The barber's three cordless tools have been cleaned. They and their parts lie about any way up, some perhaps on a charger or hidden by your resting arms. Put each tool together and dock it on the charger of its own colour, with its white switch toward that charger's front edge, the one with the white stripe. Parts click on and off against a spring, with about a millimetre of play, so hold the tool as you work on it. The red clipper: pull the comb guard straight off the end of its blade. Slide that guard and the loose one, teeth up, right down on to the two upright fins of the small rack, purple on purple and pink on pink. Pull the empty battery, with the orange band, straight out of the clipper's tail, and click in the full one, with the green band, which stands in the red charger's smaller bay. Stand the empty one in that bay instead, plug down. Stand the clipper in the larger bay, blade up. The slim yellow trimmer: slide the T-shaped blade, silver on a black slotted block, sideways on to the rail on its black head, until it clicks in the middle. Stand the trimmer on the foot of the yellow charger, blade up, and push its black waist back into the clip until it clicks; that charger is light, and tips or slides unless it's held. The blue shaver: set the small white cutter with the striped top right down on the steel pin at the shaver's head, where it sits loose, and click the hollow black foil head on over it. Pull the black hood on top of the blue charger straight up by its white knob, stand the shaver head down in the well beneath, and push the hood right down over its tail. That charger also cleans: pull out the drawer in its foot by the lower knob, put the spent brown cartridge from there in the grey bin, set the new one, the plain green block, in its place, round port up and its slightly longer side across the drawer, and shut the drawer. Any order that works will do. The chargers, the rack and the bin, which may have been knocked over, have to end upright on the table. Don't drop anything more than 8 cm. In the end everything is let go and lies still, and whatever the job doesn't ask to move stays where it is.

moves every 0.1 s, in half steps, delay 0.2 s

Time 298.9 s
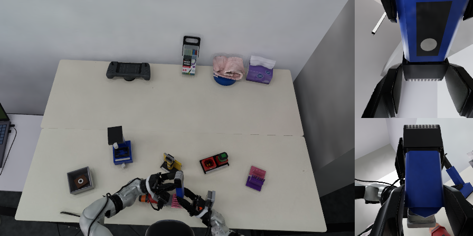C562 R506737305425454547519553583040e566736255 L506725311590456509518553583045e439723280

L502504498
L502504498
L502504498
L502504498
L502504498
L502504498
L502504498
L500502498
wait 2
L500502498500502500515
L500502498500502500515
L500500498500500500513
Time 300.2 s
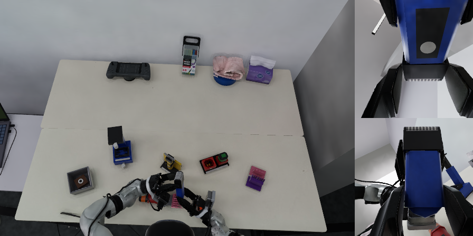C562 R506737305425454547519553582040e566736255 L506726311590457508518553583045e439723280

R498506496 L496490508502496496500
R498508496 L496490508502496496500
R498506498 L496492508
R500506498 L498494504
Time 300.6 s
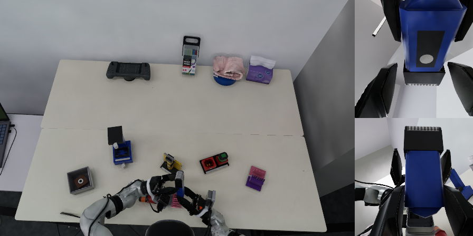C562 R506736305426453547519552583040e565736255 L506727310590458507519554582059e439723280

L484504503
L470512501502498500500
L464516500
L466516500
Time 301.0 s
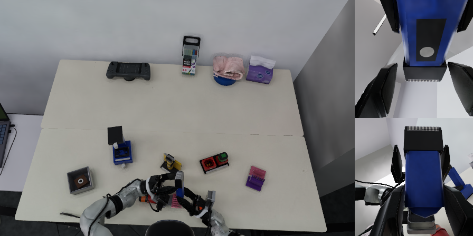C562 R506736305425453547519553583040e566736255 L505727310590457507519553583059e438723280

R498504500498492494490 L468520496
R494506500497486488490 L468526492500500504500
R490506498495478484490 L467536484501498512496
R486504497495476484490 L469542477501498516500
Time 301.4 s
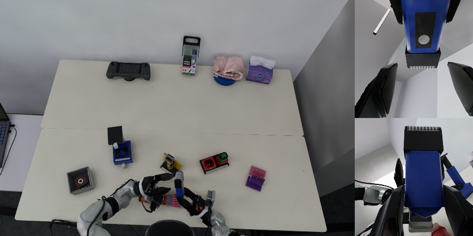C562 R505737305422456545518553583040e566735256 L498730310590457508518552583059e436724277

R488504495495478486490 L487538475501500520500
R488502495495480488490 L505530476501500520500
R492500498496488494490 L509518484501500514500
R496498500498494498490 L506510490500500506500
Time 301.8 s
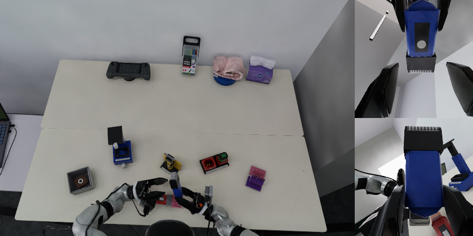C562 R503738305414465536513553584040e568732258 L494735308593464510512553584056e434724275

R498496500 L504508494
R500494500 L502508494
R500494500 L502506494
R500494502 L502506494
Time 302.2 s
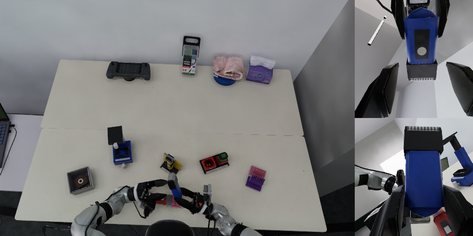C562 R503739304412467534512554583040e569731259 L495736307594467510509552585056e433723275

R500496502 L500506496
L500504498
hold
hold
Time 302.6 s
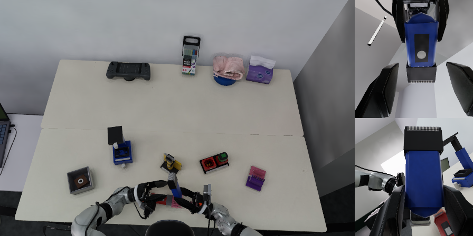C562 R503738304412467533511554583040e569731259 L495737306594468510509553584056e433723275

hold
L510494504
L520490505500502502500
L520488503
L522490501
L520490501
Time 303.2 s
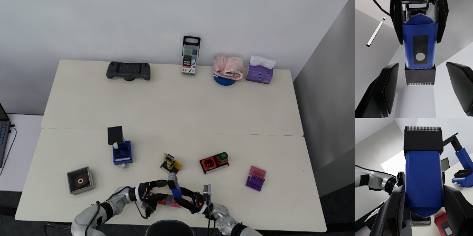C562 R503738304412467533511554583040e569731259 L497736306595469510509553584056e433723275

L520490503
L516492501
L516492501
L516490501
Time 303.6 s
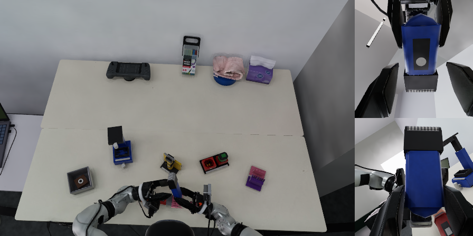C562 R503738304412467533511554583040e569731259 L500735307595469510509554584056e434723276

L518488501
L516490499
L512492499
L506494500
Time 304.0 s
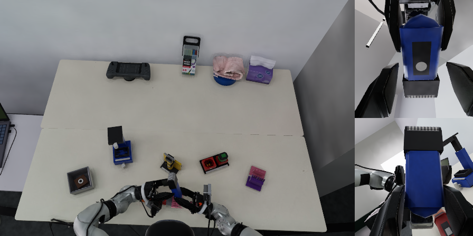C562 R503738304412467533511554583040e569731259 L502735307595470510509554584056e435723277

L504494500502502498460
L504494500502502498460
L504496502502500498460
L502498502502500498461
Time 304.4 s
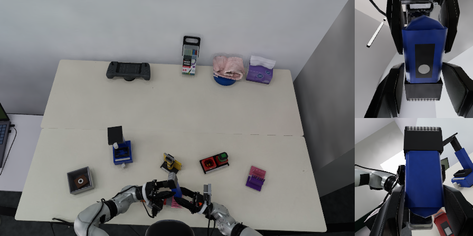C562 R503738304412467534511554583040e569731259 L503734306595469509510554584041e435723277

L502498502502500500461
L500498502500500500461
hold
hold
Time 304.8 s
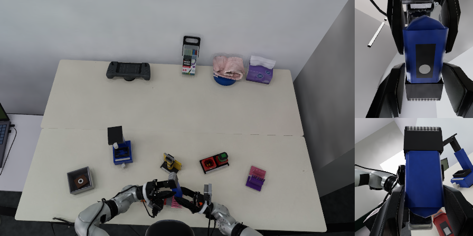C562 R503738305412467534512554583040e569730259 L503734307595469508510553584040e435723277

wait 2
R498500498500498500515
R498500498500498500515
R500500498500498500512
R504504504
R504504504
R504504504
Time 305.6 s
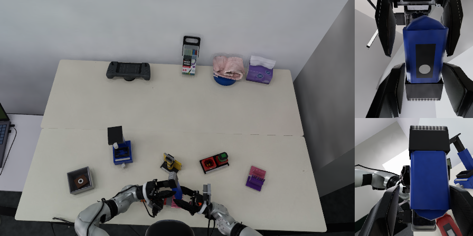C562 R502738304412465532509554584053e569731260 L503734307595469509509554584040e435723277

R502504502
R522508497
R540514490500504498500
R547516488
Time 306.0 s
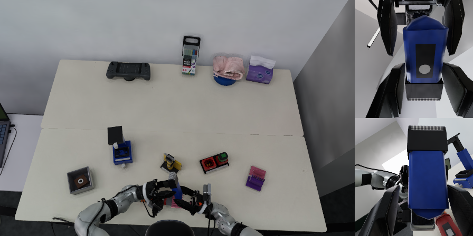C562 R503738304412466532510554584053e569730259 L503734307595469509510553584040e435723277

R545512488
R528506495 L488492507491498488490
R514502499 L477486511481496477490
R506500502 L465488516468494466490
